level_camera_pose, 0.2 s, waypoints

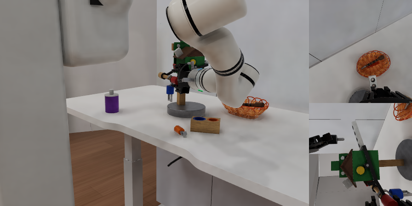R 68 134 875, -33 12 94, 4 99 -11, 41. L 190 6 980, 36 93 10, 20 2 -98, 24. Camera 282, 0 24 97, 100 0 0
R517534469467512594504599489041 L547501495536593510520502402024

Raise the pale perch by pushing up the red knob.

R516531468467512594505599489042 L547503495537593510520502402000
